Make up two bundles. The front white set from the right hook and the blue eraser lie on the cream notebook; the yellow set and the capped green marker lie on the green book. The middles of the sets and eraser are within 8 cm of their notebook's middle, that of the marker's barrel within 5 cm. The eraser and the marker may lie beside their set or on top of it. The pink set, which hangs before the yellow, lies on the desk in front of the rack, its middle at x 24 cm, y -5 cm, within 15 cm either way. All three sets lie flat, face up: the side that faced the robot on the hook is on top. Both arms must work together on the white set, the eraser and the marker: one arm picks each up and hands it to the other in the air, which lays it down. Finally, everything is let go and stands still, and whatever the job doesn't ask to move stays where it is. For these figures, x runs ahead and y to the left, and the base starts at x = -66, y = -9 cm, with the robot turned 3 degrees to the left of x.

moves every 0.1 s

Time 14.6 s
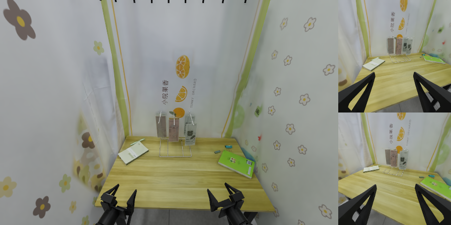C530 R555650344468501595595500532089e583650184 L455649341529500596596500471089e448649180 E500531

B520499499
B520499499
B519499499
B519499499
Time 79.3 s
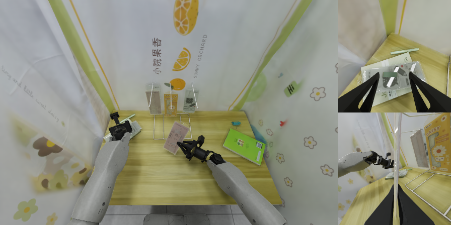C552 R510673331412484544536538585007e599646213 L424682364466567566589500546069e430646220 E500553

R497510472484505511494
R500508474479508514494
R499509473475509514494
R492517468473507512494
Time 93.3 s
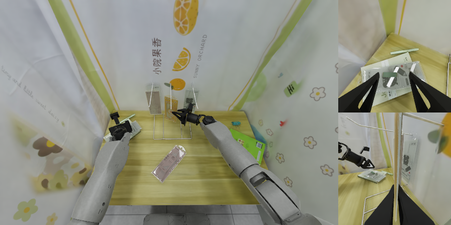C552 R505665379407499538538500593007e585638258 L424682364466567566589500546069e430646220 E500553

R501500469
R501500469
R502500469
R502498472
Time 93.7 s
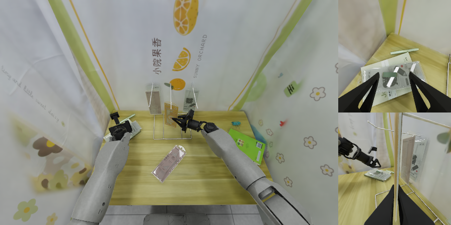C552 R505665368407499537537500593007e591642248 L424682364466567566589500546069e430646220 E500553

R502495475
R501492479
R501491480
R501493479
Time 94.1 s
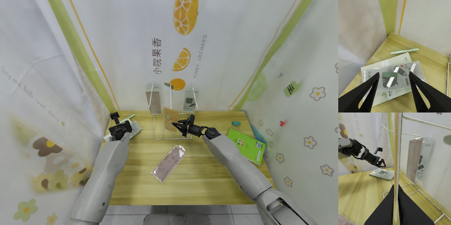C552 R504663359407500537537500593007e595643240 L424682364466567566589500546069e430646220 E500553

R502495478
R502498483
R502501487e501502486
R501499495e498501493
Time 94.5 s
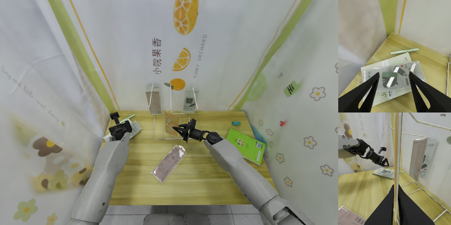C552 R505664353407500537537500593007e598644234 L424682364466567566589500546069e430646220 E500553

R500497499
R499496500
R499495500
R499495501
R499496500
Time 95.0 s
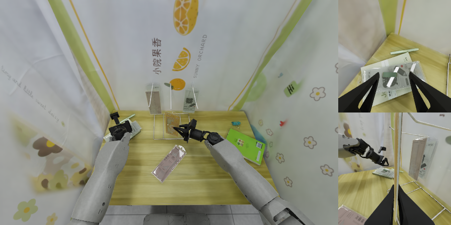C552 R506664353407501538538500593007e598644234 L424682364466567566589500546069e430646220 E500553

R500497500
R500497500
R500498501
R500498500
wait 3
R500501496500500500490 L501499503501502500463
R500504491 L502499506503504500463
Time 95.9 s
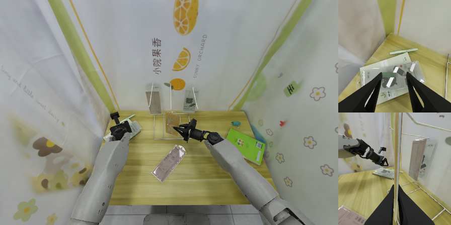C552 R506664352407500537537500593007e598644232 L425682365468566568590499544045e430646220 E500553

R504509482499502502494 L503500512507508500477
R507514474498504504494 L504501517510511500500e486494500
R520513474496510511494 L504502521513514500500e482492502
R531509478494516517494 L506503524515515499500
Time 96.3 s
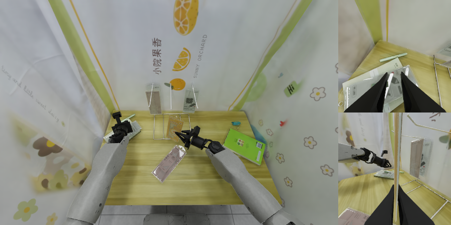C552 R511666345412491547546508588007e597646222 L429683372483554582596491526031e424644220 E500553

R538506482492520520494 L506505524514516500500
R535506481492520521494 L503502526514516500500
R532504480493520522494 L504498528514516500500
R531503480493520522494 L503499527513515501500
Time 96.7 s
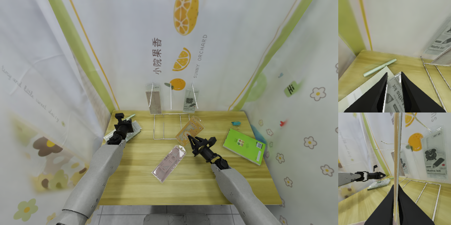C552 R528667340435474572564533570007e593647203 L433686381505537593599487500031e418641225 E500553

R533503482492520521494 L504500526511515503500
R536503484492520520494 L506501524509515504500
R536504486492519520494 L505500524506515505500
R535503489493519521494e464496470 L503498525504514506500
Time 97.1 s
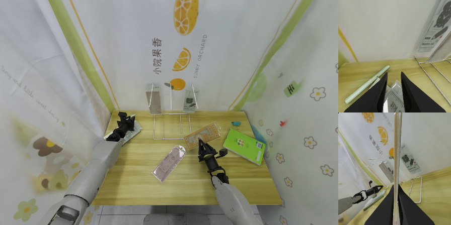C552 R544669335467469589567559546007e583647188 L438689389525528593597493476031e417638236 E500553

R535504492492519521494e462496475 L501497524502514509500
R535505494491519521494 L502497524501514510500
R537506496490518521494 L502498522498513512500
R542507499489519522494 L501498521496512514500
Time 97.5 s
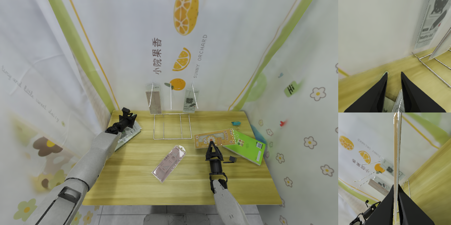C552 R561672334502477597554582518007e569646180 L440692396539535585590506456031e415633248 E500553

R544508503489519522494 L501498518494511516500
R542508505489518522494 L500497518493510517500
R542509509488517522494 L499496516492510516500
R543508512488516522494e497502513 L498495514492509515500
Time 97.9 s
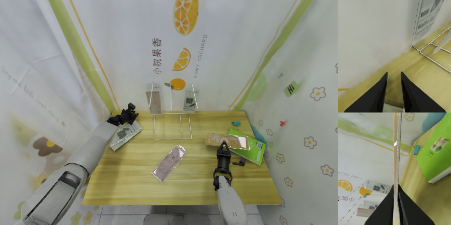C552 R580679336532502595525596489007e560646181 L442694400542554573578520441031e413627258 E500553

R544507515489516522494e506504520 L496493513492508516500
R545505517490515520494 L495492511491509517500
R548506517489516519494 L488487503487507517500
R544508516489515519494e507506533 L480480497484505517500
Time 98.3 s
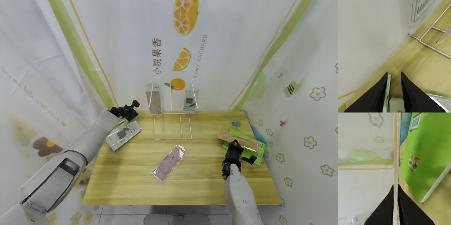C552 R600685341548531582491595469007e561648190 L441695400535575556565524428031e411620267 E500553

R526511514494510514494e513504526 L478485497488503512500
R515514511497505508494 L479493502494501508500
R511521504497503502494 L488507503497500504500
R504525499 L495517501
